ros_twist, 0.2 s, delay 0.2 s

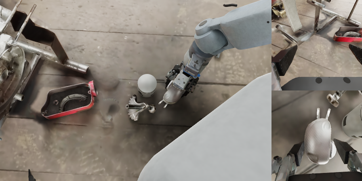R 249 -226 20, -10 42 -90, 93 36 7, 62. L 305 333 235, 79 -21 -57, -27 -96 -1, 101. Camera 108 52 1194, 19 -14 -97, -60 -80 0

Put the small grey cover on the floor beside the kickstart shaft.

right_twist: {linear: {x: 0.006, y: -0.016, z: 0.102}, angular: {x: 0.00, y: 0.00, z: 0.00}}
right_gripper: {position: 0.021}
left_twist: {linear: {x: 0.000, y: 0.000, z: 0.000}, angular: {x: 0.00, y: 0.00, z: 0.00}}
left_gripper: {position: 0.101}
